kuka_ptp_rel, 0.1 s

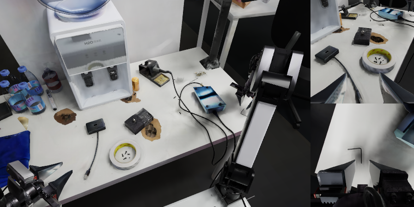R joints -46 117 87 -58 -1 17, 271 -573 33, -1 0 -100, 90 45 -1, 26. L joints -3 35 12 -4 49 21, 207 149 145, 51 -80 -32, -84 -54 1, 39. Camera -121 3 706, 61 -25 -75, -38 -92 0

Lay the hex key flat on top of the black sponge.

R: PTP_REL {A1 0.04, A2 0.21, A3 -0.50, A4 0.63, A5 -0.23, A6 0.01}
R: GRIP(27.3)
L: GRIP(39.8)
